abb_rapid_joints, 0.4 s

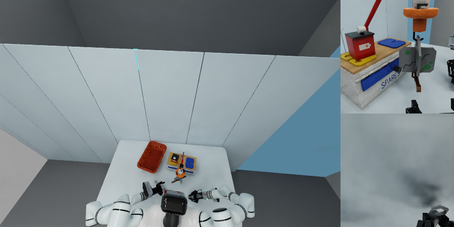R joints 21 81 -156 -59 -34 -43 -133, 198 -168 32, 3 69 -72, -100 3 -2, 19. L joints -1 -87 153 89 -12 18 -11, 240 52 124, 45 -77 -45, -86 -51 0, 62. Camera -67 14 1340, 68 2 -73, 5 -100 2
T_ROB_R: MoveAbsJ [21.0,80.6,-156.3,-59.5,-34.5,-43.4,-132.6], vmax, fine, tool0;
T_ROB_R: g_MoveTo 18.7;
T_ROB_L: MoveAbsJ [-0.6,-87.0,152.7,88.6,-11.5,18.2,-10.8], vmax, fine, tool0;
T_ROB_L: g_MoveTo 62.0;

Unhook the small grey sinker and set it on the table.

T_ROB_R: MoveAbsJ [15.3,72.7,-157.6,-80.9,-42.2,-20.1,-136.0], vmax, fine, tool0;
T_ROB_R: g_MoveTo 0.0;
